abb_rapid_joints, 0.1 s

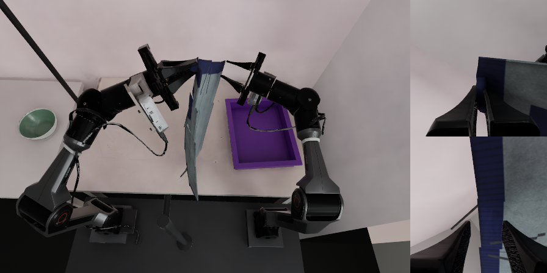R joints 1 79 -81 89 63 49, 330 -106 461, 42 91 6, -61 33 -72, 39. L joints -26 74 -89 79 -47 -33, 217 -13 583, 23 -92 31, -36 -38 -85, 12. Camera -127 -43 936, 47 -1 -89, 2 -100 2
T_ROB_R: MoveAbsJ [1.4,79.1,-81.0,89.0,63.5,48.6], vmax, fine, tool0;
T_ROB_R: g_MoveTo 39.3;
T_ROB_L: MoveAbsJ [-26.2,73.8,-88.9,78.8,-47.4,-33.3], vmax, fine, tool0;
T_ROB_L: g_MoveTo 11.7;

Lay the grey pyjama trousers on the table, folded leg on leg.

T_ROB_R: MoveAbsJ [3.8,80.2,-83.9,86.2,60.9,49.6], vmax, fine, tool0;
T_ROB_R: g_MoveTo 39.8;
T_ROB_L: g_MoveTo 0.0;
